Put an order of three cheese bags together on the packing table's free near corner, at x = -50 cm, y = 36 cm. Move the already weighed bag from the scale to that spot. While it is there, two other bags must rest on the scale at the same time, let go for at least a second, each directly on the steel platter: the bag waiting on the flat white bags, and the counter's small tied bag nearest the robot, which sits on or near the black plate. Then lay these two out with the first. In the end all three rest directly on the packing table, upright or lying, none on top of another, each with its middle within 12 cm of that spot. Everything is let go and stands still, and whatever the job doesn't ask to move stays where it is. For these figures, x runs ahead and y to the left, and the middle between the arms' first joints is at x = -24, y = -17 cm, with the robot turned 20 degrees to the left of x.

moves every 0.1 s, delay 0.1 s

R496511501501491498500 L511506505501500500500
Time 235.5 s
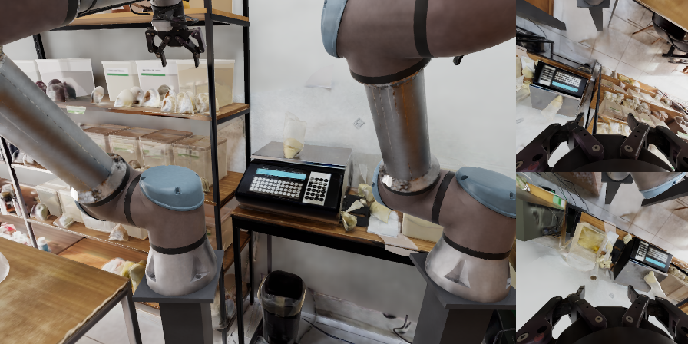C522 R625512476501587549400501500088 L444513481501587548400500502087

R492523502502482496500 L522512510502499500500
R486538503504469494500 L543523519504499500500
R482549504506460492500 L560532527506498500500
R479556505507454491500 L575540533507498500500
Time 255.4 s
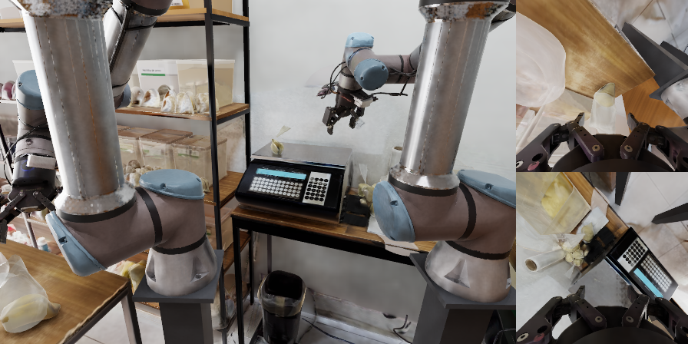C522 R574568512503593537407516468087 L387589374522567429596499528087

R567534451504539493500
R559556460503526495500
R553575467502517497500
R544589475501509499500
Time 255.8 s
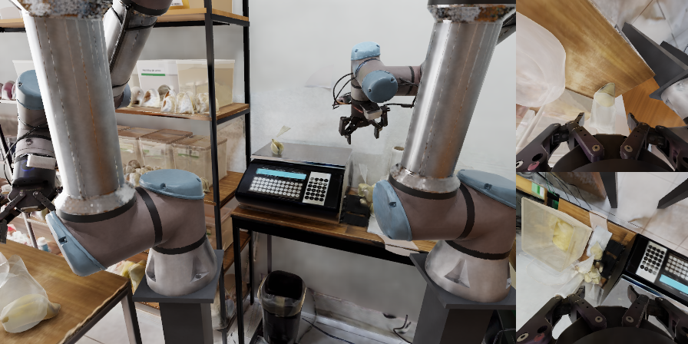C522 R590576500521591536402522501087 L387589374522567429596499528087

R538599481500505500500
R532596485
R527591487
R522577490
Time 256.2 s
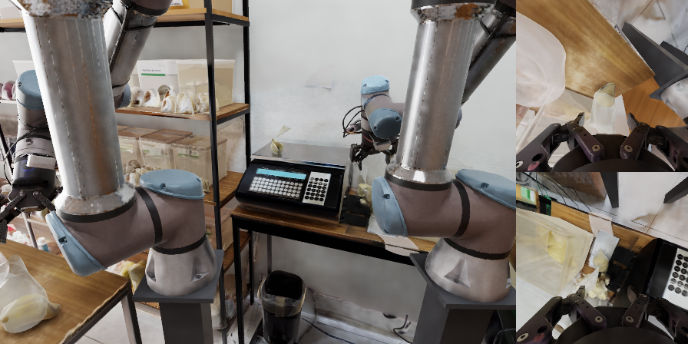C522 R600598496523591535403523507087 L387589374522567429596499528087

R518565491
R512545494
R507528496
R503515498
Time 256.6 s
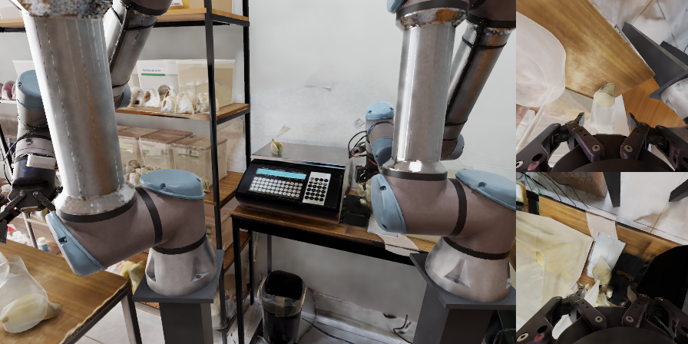C522 R605614494523591535403522507087 L387589374522567429596499528087

R501507499
R501503499
R500502500
hold
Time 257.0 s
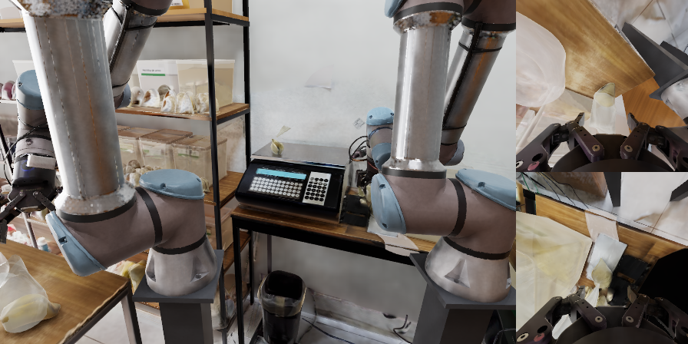C522 R605617493523591535403522507087 L387589374522567429596499528087

hold
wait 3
R503511503500499500500
R506522507500498500500
R510536512
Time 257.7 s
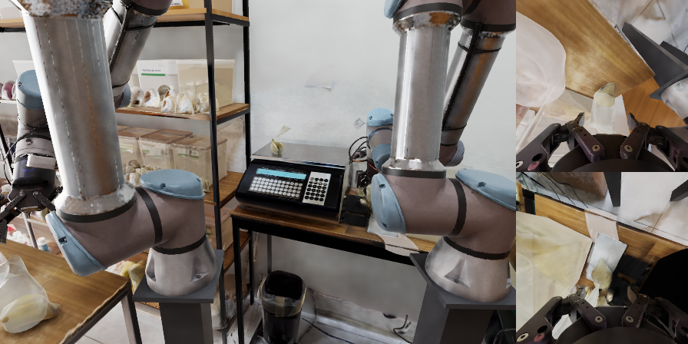C522 R606618494523591535403522507087 L387589374522567429596499528087

R514547516500498499500
R514550518
R514551519
R513546517
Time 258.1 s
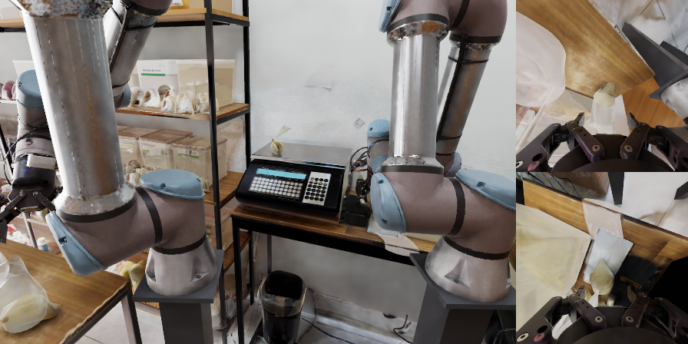C522 R608628497523591535403523505087 L387589374522567429596499528087

R511540515
R509533513
R508529511
R506520508
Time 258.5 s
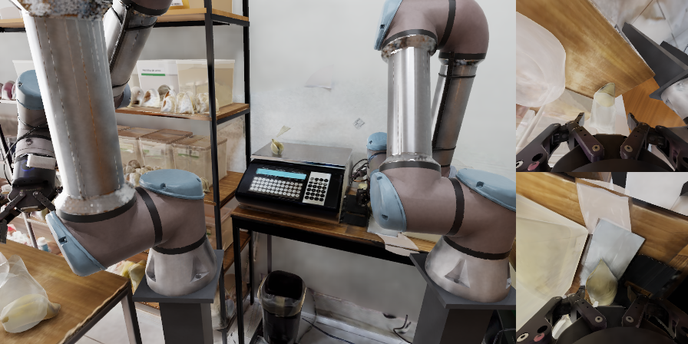C522 R611638501523591535403523505087 L387589374522567429596499528087

R504513505
R503507503501500500460
R502504502501500500460
R501502501500500500460
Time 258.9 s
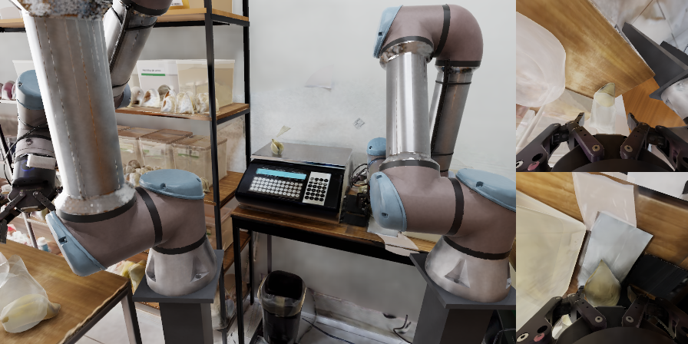C522 R612642502523591535403523505087 L387589374522567429596499528087

hold
R500500500500500500460
R500500499500500500460
R500500499500500500460
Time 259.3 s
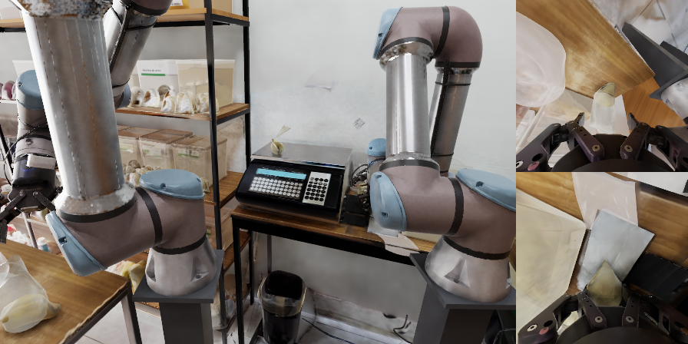C522 R612642503523590536403523505068 L387589374522567429596499528087

R500500499500500500460
hold
R497488496
R495475493
R492457489
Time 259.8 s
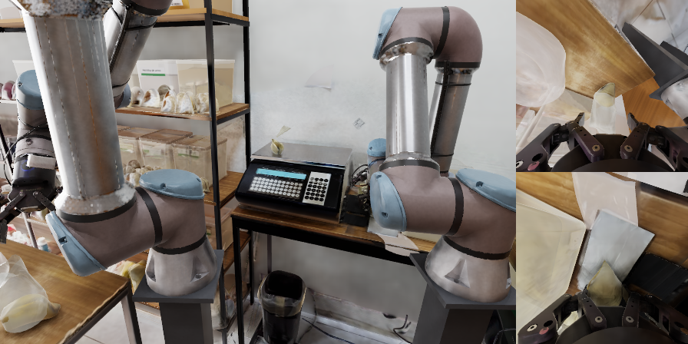C522 R612642502523590536403523505068 L387589374522567429596499528087

R490442487
R489430488
R489422489
R489410494
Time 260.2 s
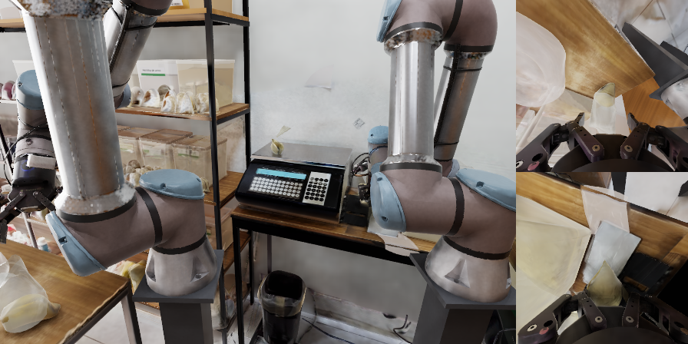C522 R610630500523591535403523505068 L387589374522567429596499528087

R490401498
R488393504
R487388510
R473395522
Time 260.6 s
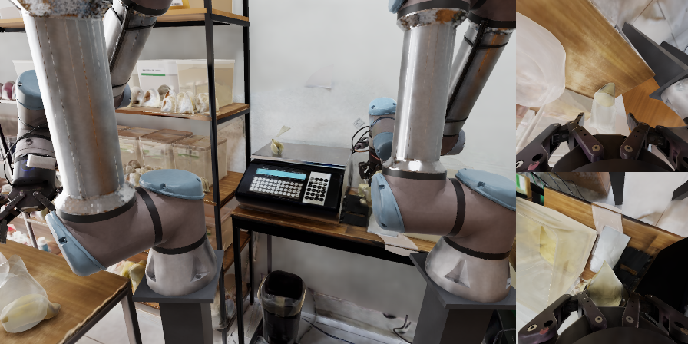C522 R607607499523591535403523505068 L387589374522567429596499528087

R460404534
R443428547
R430449558
R420469565
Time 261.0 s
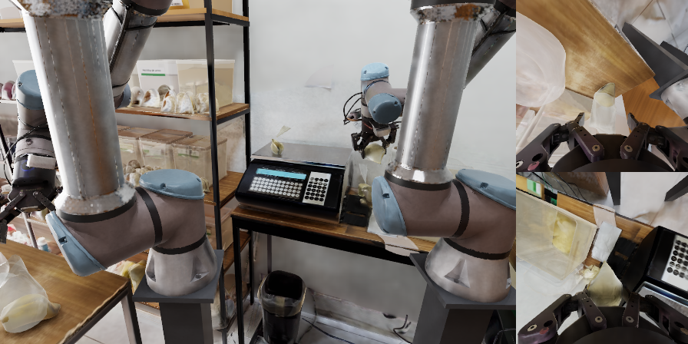C522 R599585507523591535403523505068 L387589374522567429596499528087

R415483570
R412492572
R411497573
R416507567
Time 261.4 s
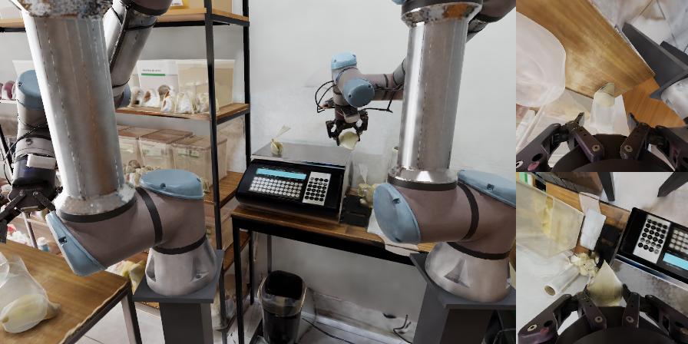C522 R579580523523591535403523505068 L387589374522567429596499528087

R422515560
R437524546
R451530534
R468524521
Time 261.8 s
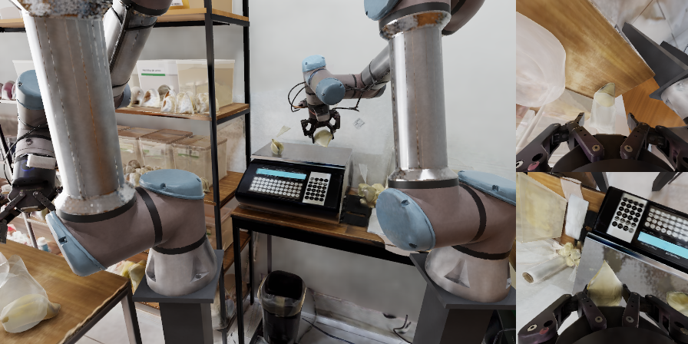C522 R561583537523591535403523505068 L387589374522567429596499528087

R481517512
R489509507
R494504503
R497501502
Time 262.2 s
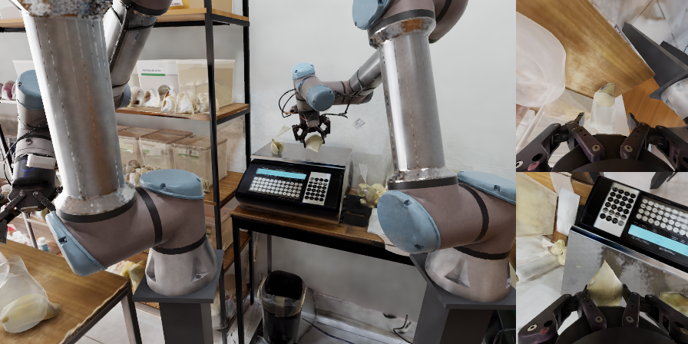C522 R555588541523591535403523505068 L387589374522567429596499528087

R498499501
R499499501
hold
hold
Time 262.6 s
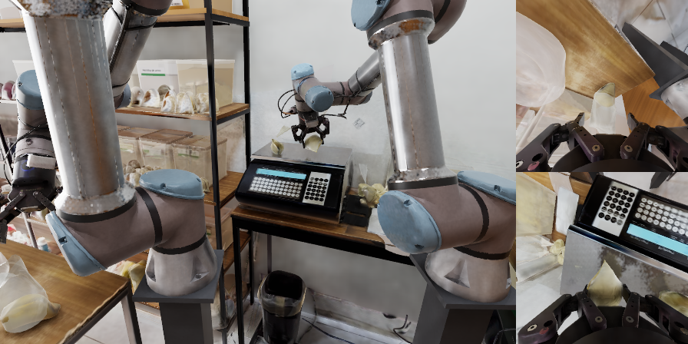C522 R554588541523590536403523505068 L387589374521567429596500528087

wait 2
R500508500 L499495511502505500500
R500516500 L498490523503511500500
R500521500 L497480545505521499500
R501523499 L495471564507530499500
R501523499 L494463581508538498500
R501521499 L493458592509544498500
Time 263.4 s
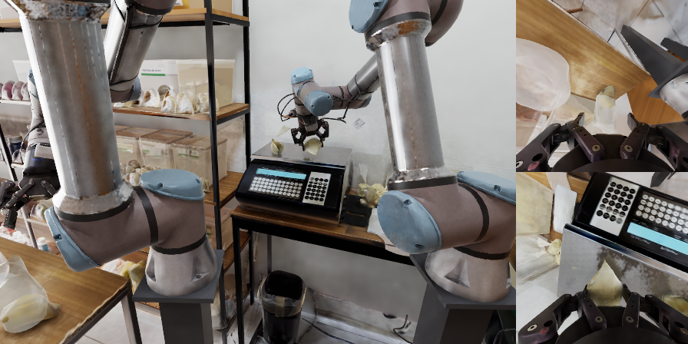C522 R554592541523590536403523505068 L386585383511569429599498514087

R501516499 L495455600510548497500
R500511499 L498454604511550497500
R500507499499500500520 L505456606511552497500
R500504499499500500520 L512458606511552497500
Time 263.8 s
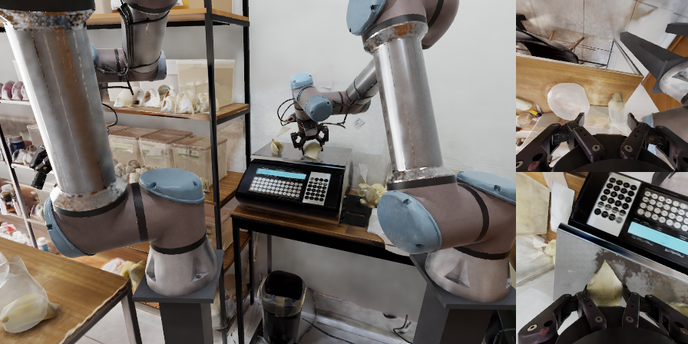C522 R554596541523590536403523505068 L384574406486575435597497476087

R501503499499500500520 L524463605510553496500
R501502499499500500520 L533467604510553494500
R500502499500500500518 L545473601508554492500
R500501500 L555478598507554490500
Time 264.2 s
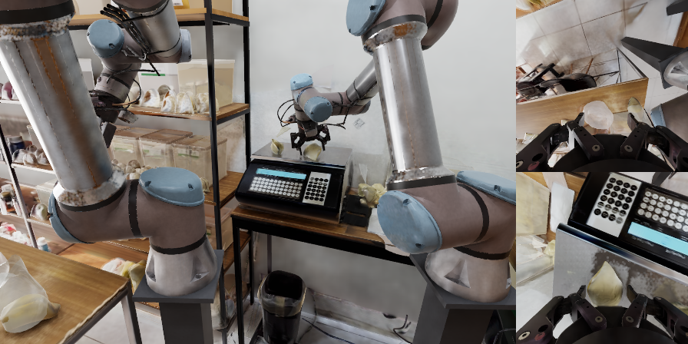C522 R554596541523591535403523505086 L388565431464581454577498436087

R498490496 L566483593505553490500
R495479492 L574488589505553490500
R491461484 L581491585504552489500
R487444478 L585493582504552489500
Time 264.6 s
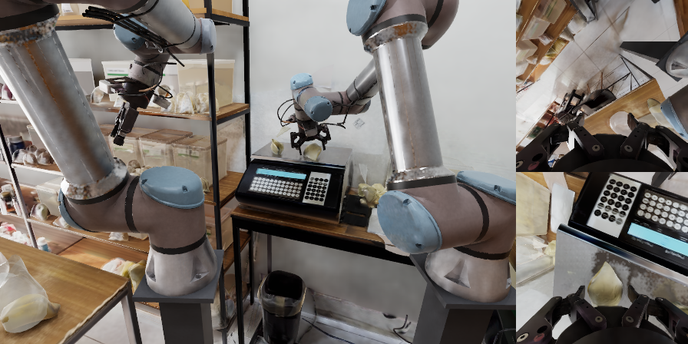C522 R554595541523591535403523505088 L402561454455586476542497409087

R494435469 L589494578503551489500
R502429463 L591494576503551489500
R523434453 L594494573500551490500
R542442445 L595494571498551490500
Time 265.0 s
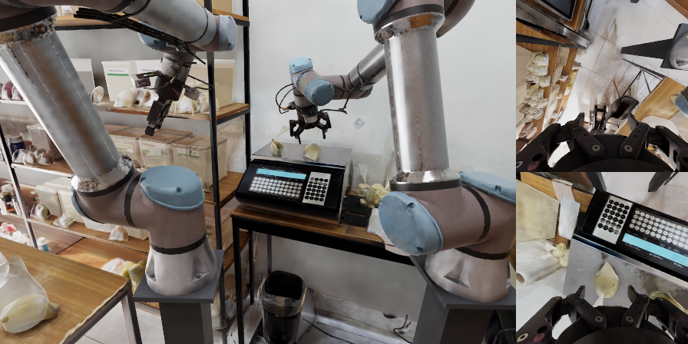C522 R552581534523591535403523505088 L422559474458591498500498400087

R559451440 L597494568496551491500
R571458437 L599494566495550491500
R577463436 L600495564494550491500
R580465435 L601495563494549491500
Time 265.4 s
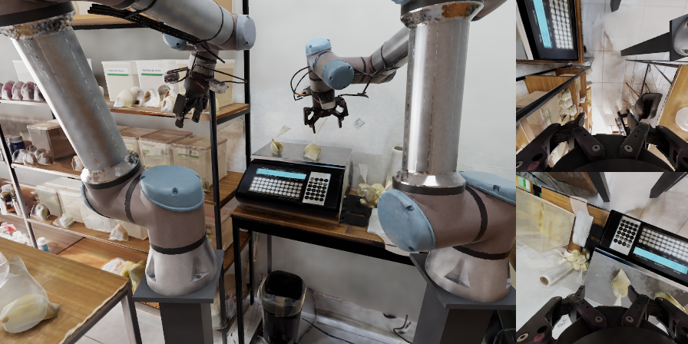C522 R565568521523591535403523505088 L444558491468594512459497409087

R581467435 L602496562493548492500
R582468435 L602496562494547492500
R581469435 L601498563493547492500
R580469436 L600500564493547492500
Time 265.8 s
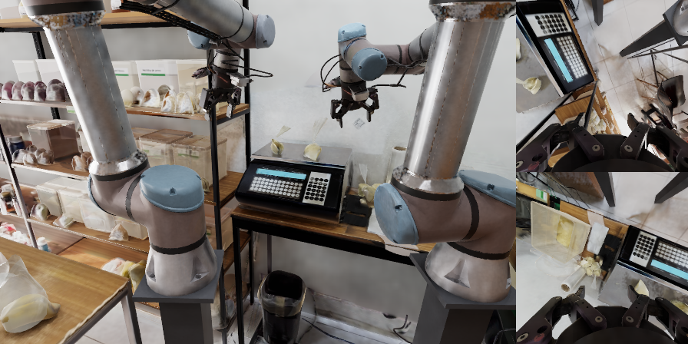C522 R585560506523591535403523505088 L468557507481597517426497432087

R574471440 L598504566493545494500
R568474445 L596507567493542495500
R557478454 L594511569493539496493
R547482461 L592514570493537497493
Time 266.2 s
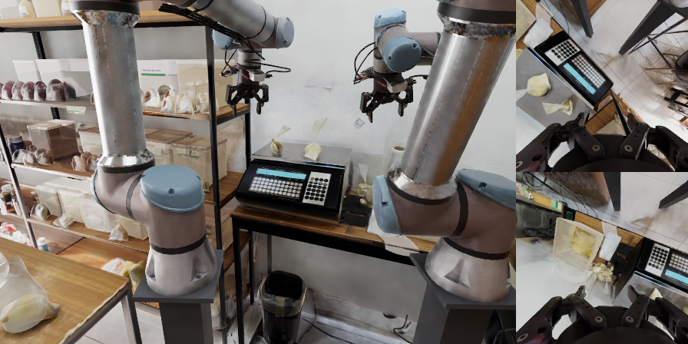C522 R604553492523591536403523505088 L491557523493598517407499464087

R532487473 L582522566493533498491
R520492483 L573529560494530499490
R511496490 L554536546495521499500
R505498495 L538541533497514500500
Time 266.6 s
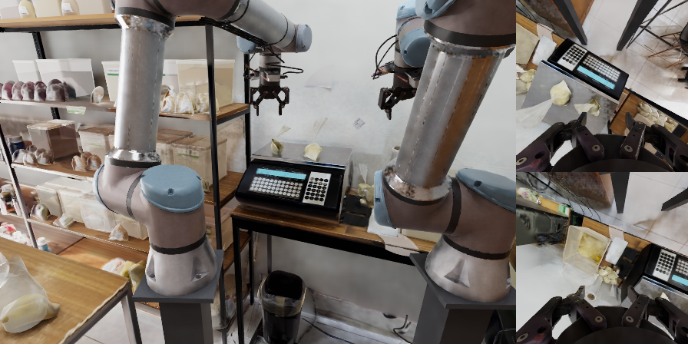C522 R613549485523590536403523505088 L511561539499599512400500492080

R502499497 L523533521498508500500
L514523512499504500500
L508514506
L504508503
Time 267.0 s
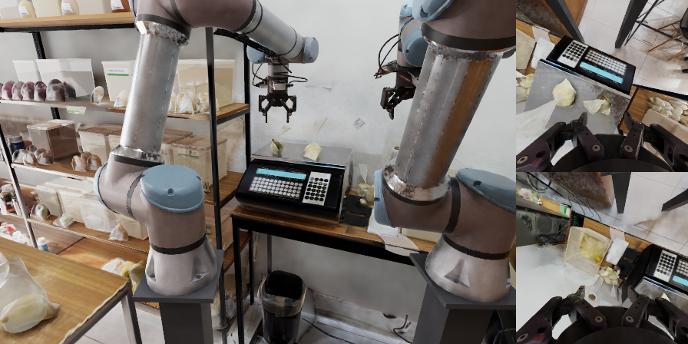C522 R614549484523590536403523505088 L517569545500599510400500501078

L503504501
L502503500
L501502500
hold
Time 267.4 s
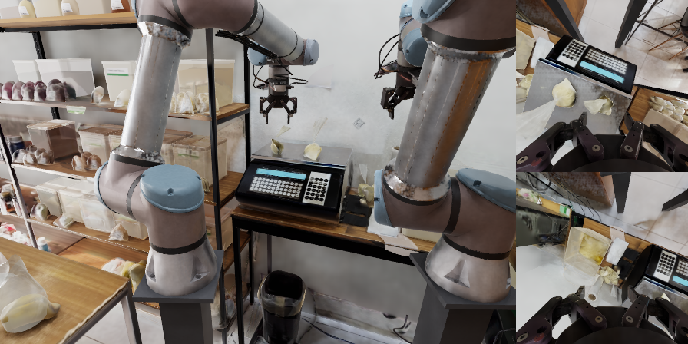C522 R614549484523590536403523505088 L518570546500599510400500501078

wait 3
L499512501500499500500
L499524502500497500500
L498540503500497500500
L497552505500496500500
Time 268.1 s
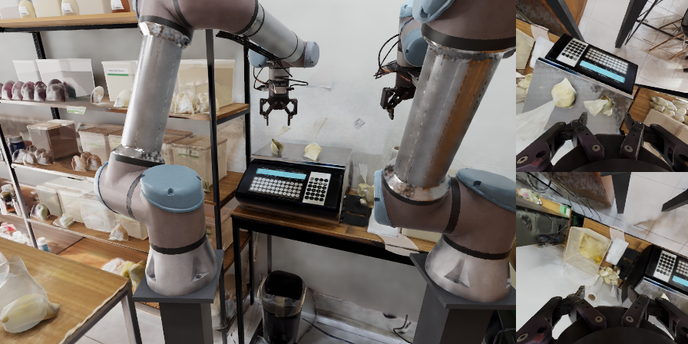C522 R614549484523591536403523505088 L518572546500599510400500501078

L497557505500497500500
L497558506
L498551505
L498544504
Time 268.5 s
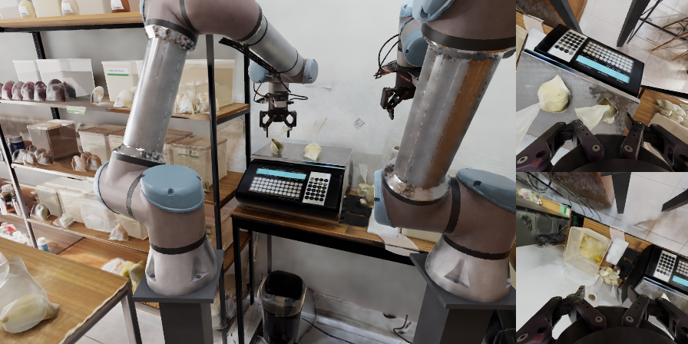C522 R614549484523590536403523505088 L518585547500599510400500499078

L498537504
L498532503
L498523502
L499515501
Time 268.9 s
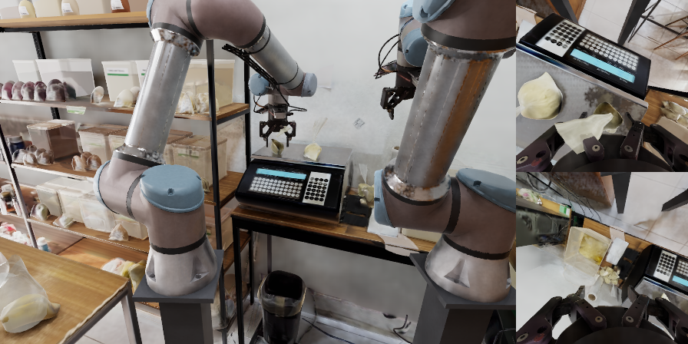C522 R614549484523590536403523505088 L518594548500599510400500498078

L499509501500500500460
L499505500500500500460
L499503500500500500460
L498502500
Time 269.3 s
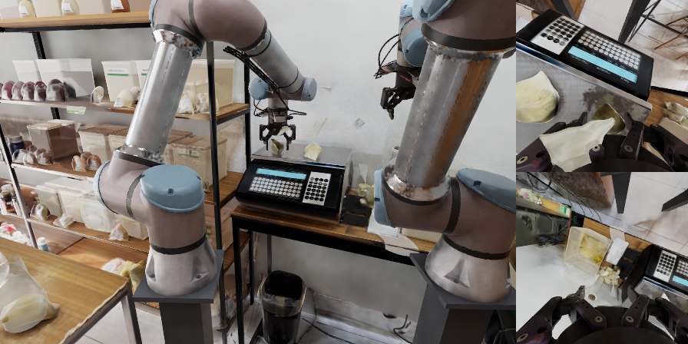C522 R614549484523590536403523505088 L518597549500599510400500498072

L498501500500500500460
L498501500500500500460
L499501500500500501460
L499500500500500501460
